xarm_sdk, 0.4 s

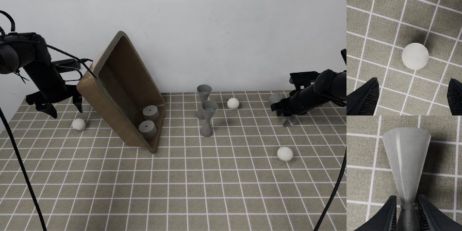R 507 -334 23, 48 5 -88, 9 -100 -1, 20. L 464 338 100, 14 4 -99, 26 -96 -1, 65. Camera 17 20 535, 69 1 -72, -1 -100 -3
right.set_servo_cartesian([506.9, -333.9, 23.2, -179.4, -28.6, 4.8])
right.set_gripper_position(174)
left.set_servo_cartesian([463.5, 337.8, 100.5, -179.7, -8.2, 15.3])
left.set_gripper_position(553)

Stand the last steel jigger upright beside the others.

right.set_servo_cartesian([500.8, -331.7, 58.1, -178.0, -27.7, 3.3])
right.set_gripper_position(0)
left.set_servo_cartesian([463.5, 337.9, 100.6, -179.6, -8.2, 15.3])
left.set_gripper_position(560)
